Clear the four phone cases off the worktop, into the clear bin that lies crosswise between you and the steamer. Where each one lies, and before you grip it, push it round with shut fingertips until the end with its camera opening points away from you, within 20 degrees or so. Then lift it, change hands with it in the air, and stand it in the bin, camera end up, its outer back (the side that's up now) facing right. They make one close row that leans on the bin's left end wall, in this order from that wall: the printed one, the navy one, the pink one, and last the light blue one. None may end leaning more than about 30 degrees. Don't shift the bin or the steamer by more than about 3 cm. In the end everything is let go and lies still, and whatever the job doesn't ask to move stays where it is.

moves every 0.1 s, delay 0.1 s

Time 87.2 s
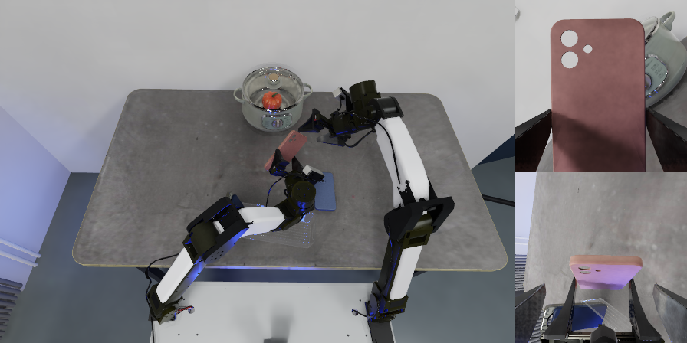C559 R535666383429568519571569514088 L525690378477500597570570517074

hold
hold
hold
R497504503
R493509506
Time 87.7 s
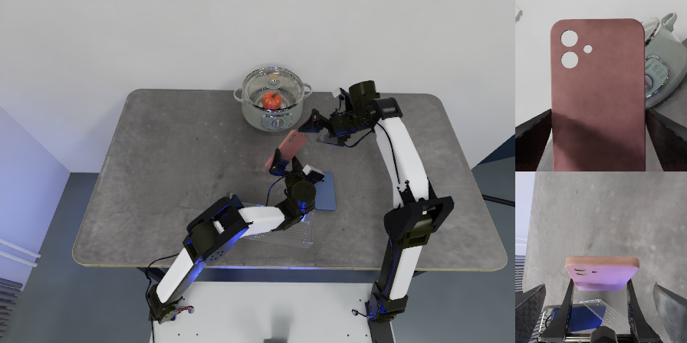C559 R535667384430568519571569514088 L525690378477499597570569517074

R489513506
R489514505
R491510505
R495506504
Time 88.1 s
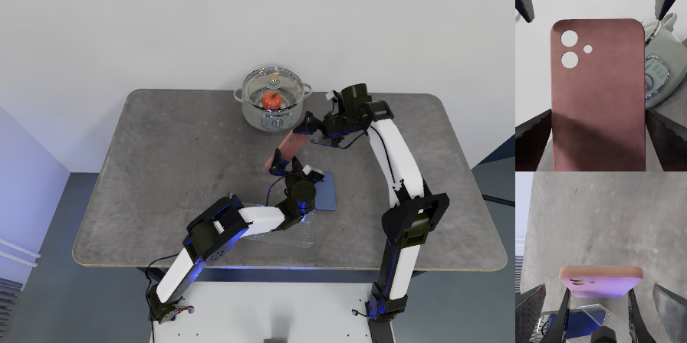C559 R531671386430568519571569515088 L525690378477499597570569517074

R496505503
R496506502
R494507502
R494508503
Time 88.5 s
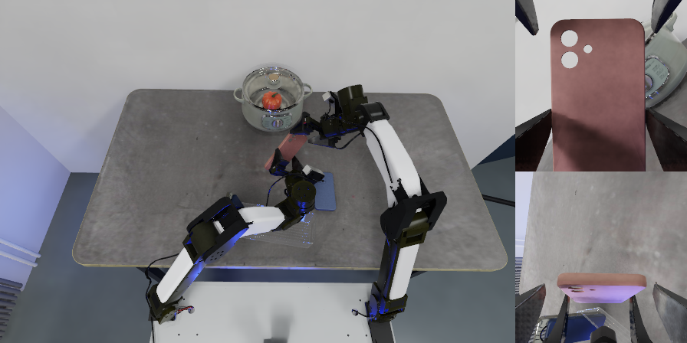C559 R529673386430568519571569515088 L525690378477499597570569517074

R494507503
R496506502
R498504502
R499503501
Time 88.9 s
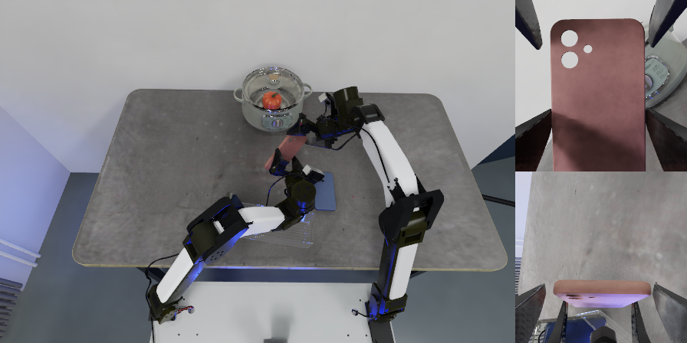C559 R528674387429568519571569515088 L525690378477499597570569517074

R500502501
hold
hold
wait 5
R500500500500501500460
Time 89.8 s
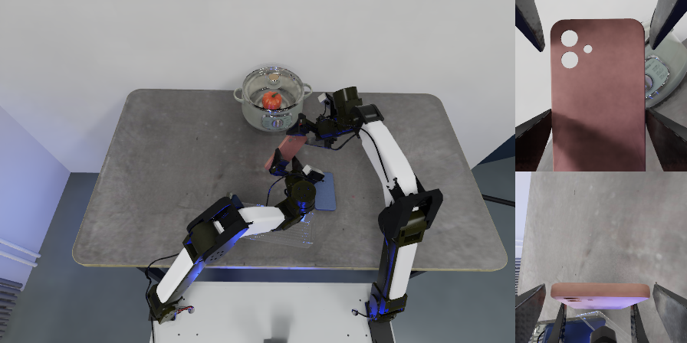C559 R528675387430568519571569515088 L525690378477499597570569517074

R500500500500501500460
R500499500500501500460
R500499500500501500460
R500499500500501500460
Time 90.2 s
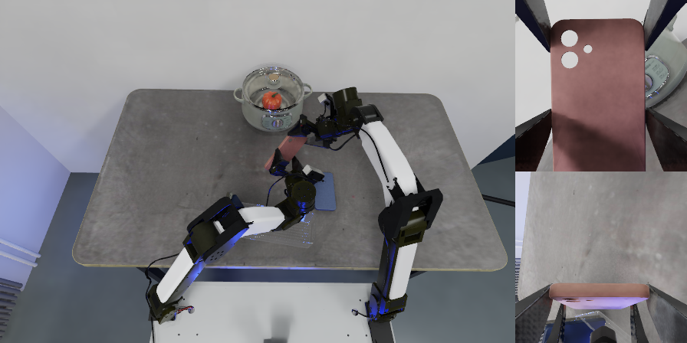C559 R528675387430568519571569514074 L525690378477499597570569517074

hold
hold
hold
hold
L500500500500500500515
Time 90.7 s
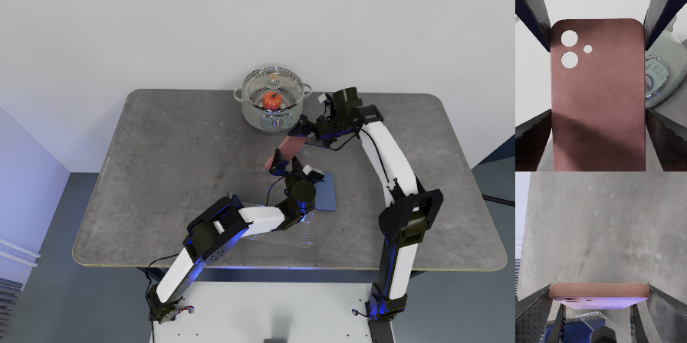C559 R528675387430568520571569514074 L525690378477499597570569517074

L500500500500500500515
L500500500500500500513
hold
hold
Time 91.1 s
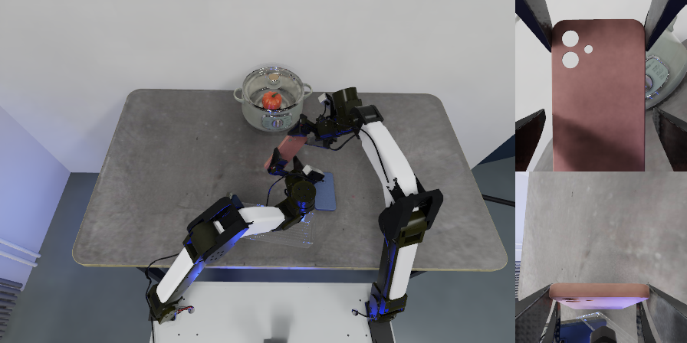C559 R528675387430569520571569512074 L525690378477499597570569517087

hold
hold
L503500485
L505500470
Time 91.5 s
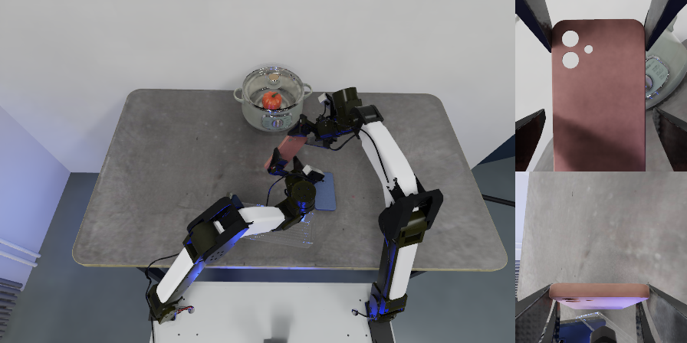C559 R528675387430569520571569513074 L526690377477499597570570517087

L506498468
L489490478496506499500
L473486487491511500500
L476487494492510498500
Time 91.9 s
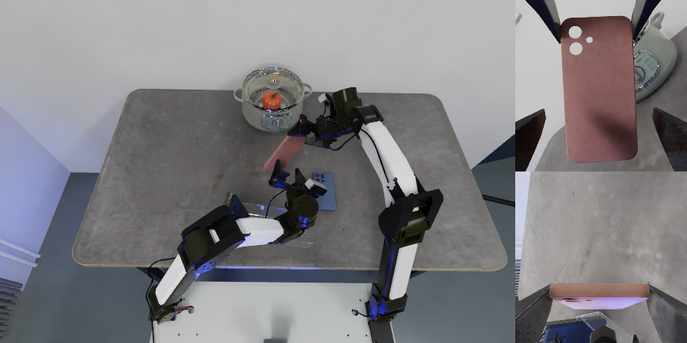C559 R528675387430568520571569513074 L522687366483504599570571509087

L478494496491511499500
L473496495488514501500
L477492497491511500500
L477491497491511500500
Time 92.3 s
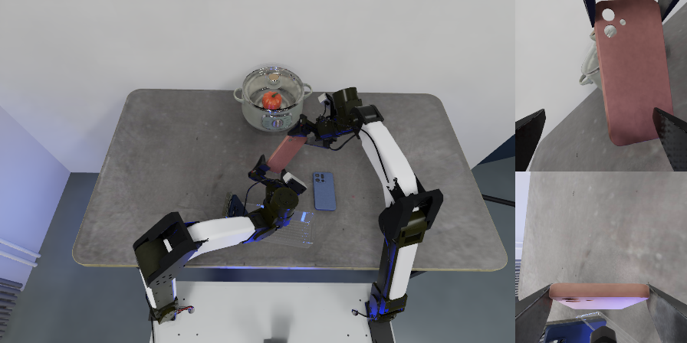C559 R528675387430568520571569513074 L512682364496515599570571492087

L474494495488515501500
L478492497491512500500
R497498493504496499490 L477493496490512500500
R494496486507492497490 L474495494488514501500
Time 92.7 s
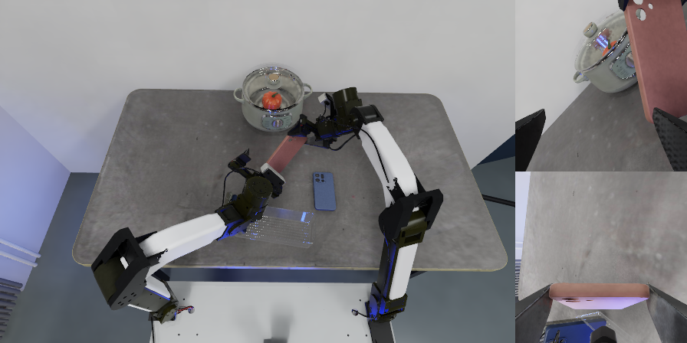C559 R528675386430569519571569514074 L503679362511528595566569472087

R493495488506492497490 L477492496491511500500
R491496485508490496490 L478496494490513501500
R491498480509488495490 L473498493487516502500
R492497484508491496490 L478495495491512501500
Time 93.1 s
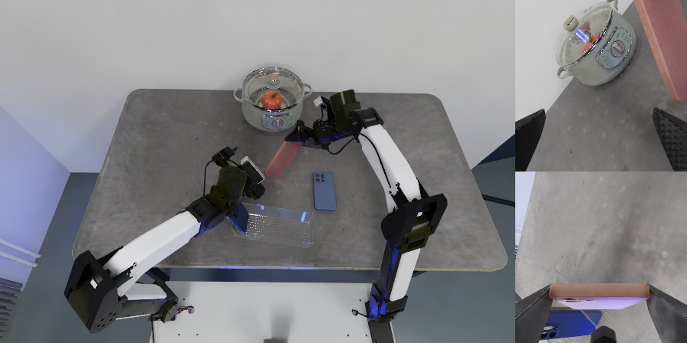C559 R524673379430569517570564531074 L491676360524541588561564454087

R492497483509490496490 L479499493491513501500
R491498480510488495490 L474504492488516501500
R492497485508490496490 L480499494492512500500
R492497484509490496490 L487502493494512500500
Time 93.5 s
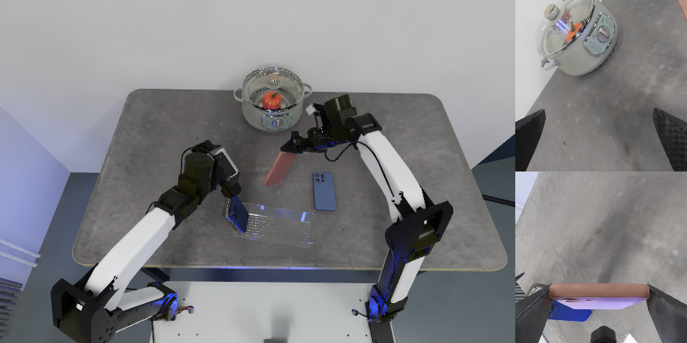C559 R519670372430570514567557547074 L480675359535551579553558439087

R492499480510488494490 L485505493493512500500
R488498475513485494490 L480505494492512500500
R488498474513484494490 L482506493492513500500
R488501475513485494490 L482510493492513500500
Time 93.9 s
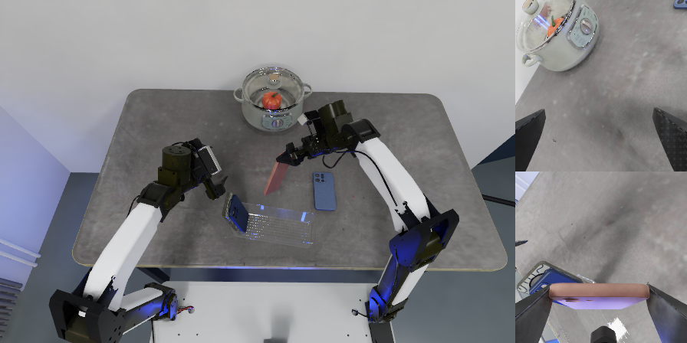C559 R515669362432572512560546565074 L472677357544559568545551427087

R488501475513485493490 L482511492492513500500
R488502475513485494490 L482512492492513500500
R488503475514484494490 L482512492492513500500
R488505475514484494490 L482512492492513500500
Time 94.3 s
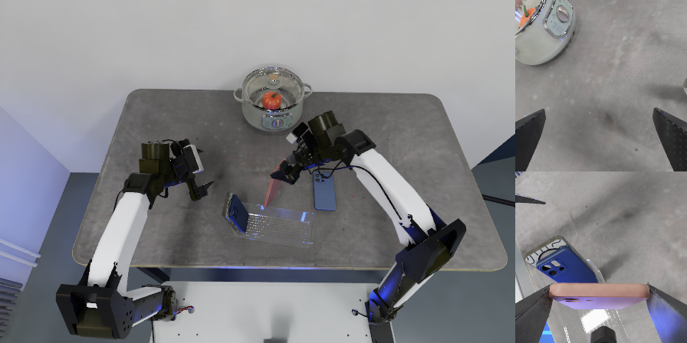C559 R510670351435575510547531583074 L463682356552566555534543416087

R487505476514485494490 L483512492492513500500
R488505476514485494490 L483512492492513499500
R488505476514485495490 L483513491492513499500
R486510477513485494490 L482512491492513499500
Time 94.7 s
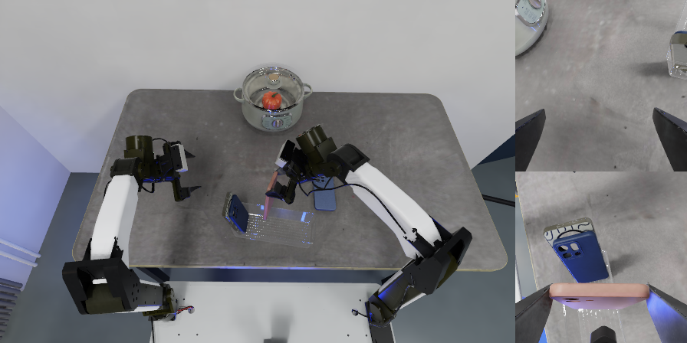C559 R505673339438578509530513594074 L454687354557572540522533408087

R483515478513485494490 L482512491492513499500
R481524488509490495490 L483511491492513499500
R481529498505496496490 L485510491493512499500
R486523504503500498490 L491506492495509498500
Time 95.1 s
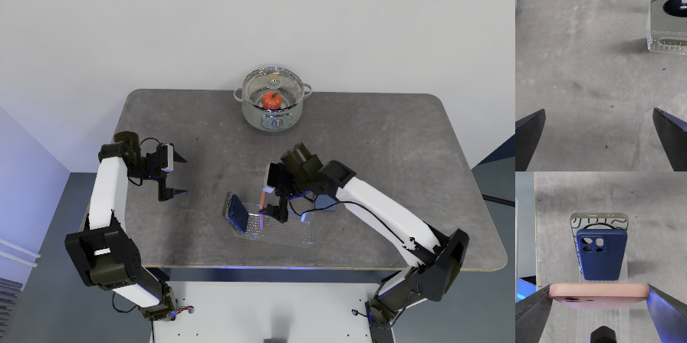C559 R498681333442581508516501599074 L445691353561576524508524403087

R488520504501501498490 L492505493495507498500
R489517505 L491505494495506498500
R490519504 L492506494495506498500
R492514503 L494504494496505499500
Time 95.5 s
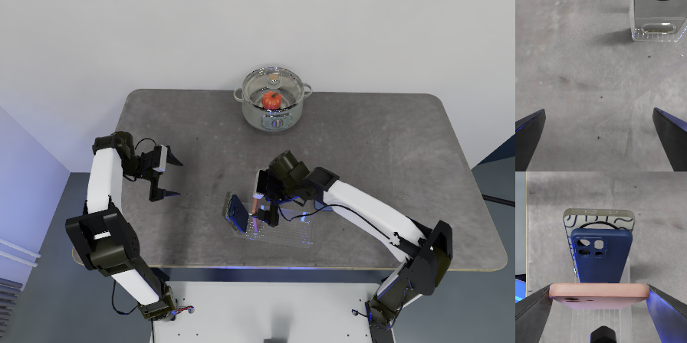C559 R494689333443582508515501599074 L441693352563576516501519402087

R493510503501501499490 L495503494496504499500
R494509503 L495502495496503499500
R495510502 L496503495496503499500
R496509502 L497502495497503499500
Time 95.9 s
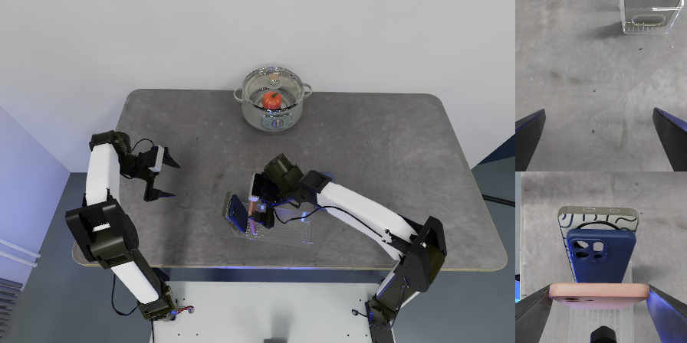C559 R492692334443582509515500599074 L438695352563577511497516401087

R496508502500502499490 L497502495497503499500
R496508502 L496502495497502499500
R496508502 L497502495496502499500
R497505502 L499500496497502498500
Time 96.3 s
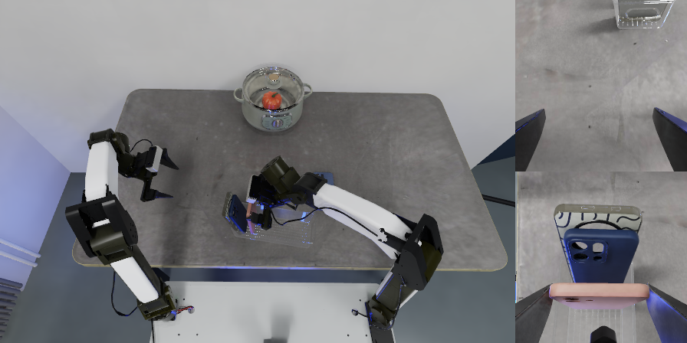C559 R491695334444582509515500599074 L436696351563577507494514401087

R498503501 L501499496
L502499496
L502498496
R500501502 L502498497
